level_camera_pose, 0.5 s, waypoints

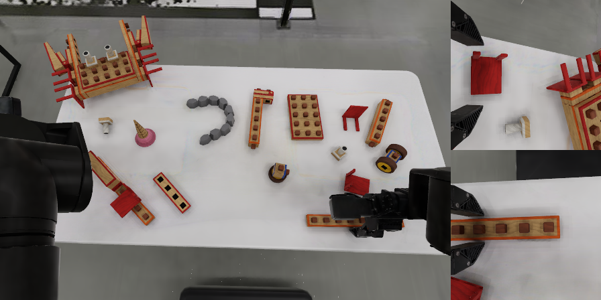R 345 726 100, 0 100 0, 1 0 100, 40. L -469 692 304, -4 86 50, 100 1 6, 85. Camera 740, 0 92 39, 100 0 0
R586681275500600500501500600040 L383673326496586550600501506085

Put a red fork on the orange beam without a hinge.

R586678275501600500501500600046 L383682331497586550600501506086
